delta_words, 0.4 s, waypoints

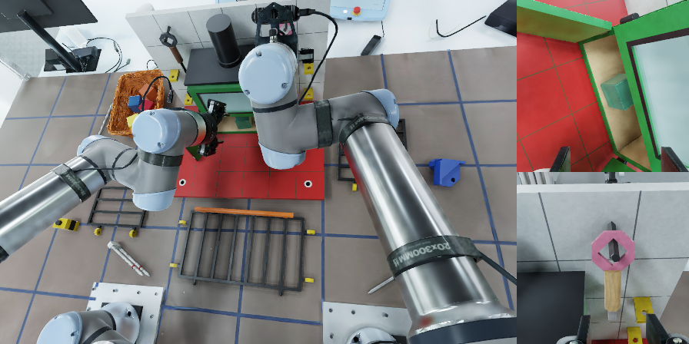R -19 501 512, 7 64 77, 100 -1 -8, 46. L -205 640 411, 15 85 51, 34 -53 78, 72. Camera 895, -15 91 38, 99 16 0

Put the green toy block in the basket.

R open 1 L right 10 down 42 away 8 tipaway 16 cw 29 tipleft 19 close 1
